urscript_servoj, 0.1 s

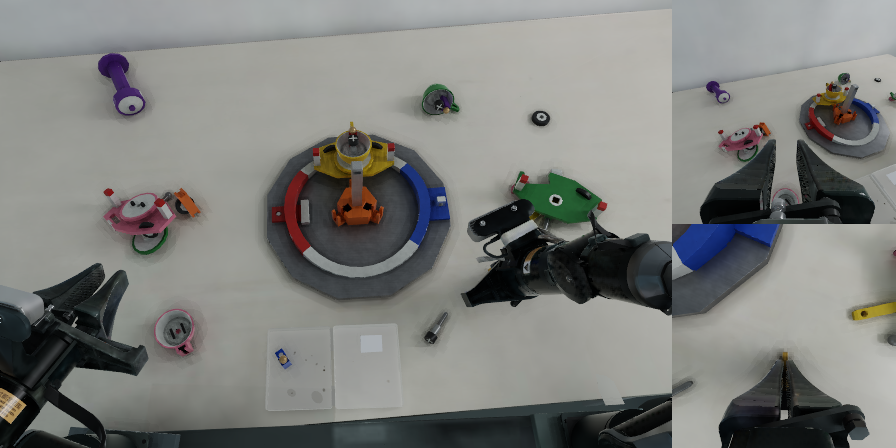R joints 20 91 -23 -3 11 0, 230 -220 16, 29 11 -95, 38 -92 0, 4. L joints -13 17 -17 1 31 -1, 173 245 236, 87 -28 -41, -32 -95 -2, 22. Camera 2 0 695, 43 2 -90, -4 -100 -4
servoj([0.3407, 1.5798, -0.3991, -0.0478, 0.1944, 0.0084]) # right
rq_move(245) # right
servoj([-0.2350, 0.2999, -0.3010, 0.0119, 0.5492, -0.0172]) # left
rq_move(198) # left

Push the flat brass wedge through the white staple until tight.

servoj([0.3476, 1.5307, -0.4164, -0.0424, 0.2620, 0.0124]) # right
rq_move(255) # right
servoj([-0.2616, 0.3983, -0.3217, 0.0447, 0.4512, 0.0017]) # left
rq_move(197) # left
